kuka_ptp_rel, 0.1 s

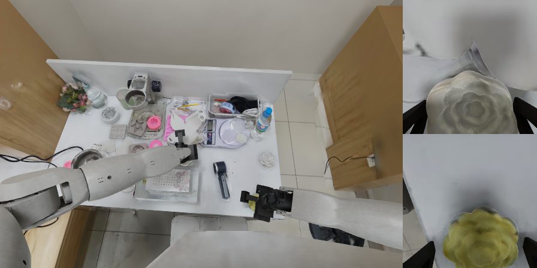R joints -24 -54 92 101 -22 -42 6, 226 -188 23, 3 14 -99, 97 -23 -1, 89. L joints 32 39 -84 -86 106 10 -52, 443 142 40, 29 4 -96, 14 -99 0, 84. Torso joints -88. Base. Head 0 66. Camera 160 60 935, 40 0 -92, 1 -100 1

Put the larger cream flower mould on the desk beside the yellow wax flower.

R: GRIP(89.7)
L: PTP_REL {A1 0.31, A2 1.00, A3 0.35, A4 -1.94, A5 0.61, A6 0.22, A7 -1.41}
L: GRIP(44.0)
